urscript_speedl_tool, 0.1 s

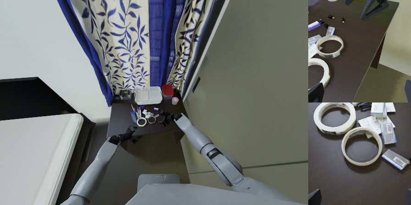R 75 888 463, -65 70 30, 42 0 91, 89. L -131 835 309, 75 45 48, 54 1 -84, 89. Base. Camera 1005, 0 80 60, 100 0 0

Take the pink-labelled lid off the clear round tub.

speedl(in_tool([0.000, 0.000, 0.000, 0.00, 0.00, 0.00]), a=5) # right
rq_move(2) # right
speedl(in_tool([0.000, 0.000, 0.000, 0.00, 0.00, 0.00]), a=5) # left
rq_move(2) # left
set_base([0.047, 0.017, -0.07])
